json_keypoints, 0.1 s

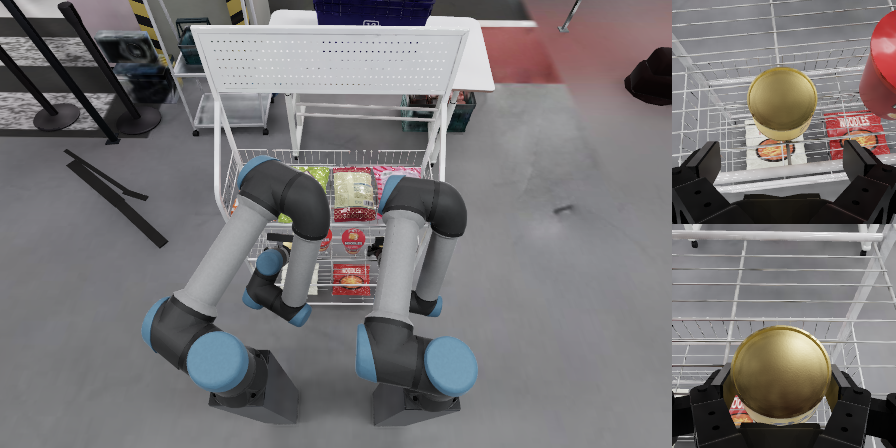R 530 -182 -236, 72 0 -69, 0 -100 0, 59. L 483 192 -196, 57 -5 -82, -9 -100 0, 85. Camera -150 -9 1033, 53 1 -85, 2 -100 0
{"right": {"points": [443.7, -181.5, -152.4, 530.2, -142.7, -235.8, 530.1, -221.3, -235.4]}, "left": {"points": [414.5, 198.4, -97.1, 477.9, 140.0, -195.7, 487.2, 244.5, -195.8]}}

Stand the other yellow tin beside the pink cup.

{"right": {"points": [443.7, -181.1, -152.3, 530.1, -159.6, -235.7, 530.1, -203.6, -235.5]}, "left": {"points": [414.3, 198.4, -97.2, 477.8, 139.9, -195.8, 487.1, 244.5, -195.9]}}
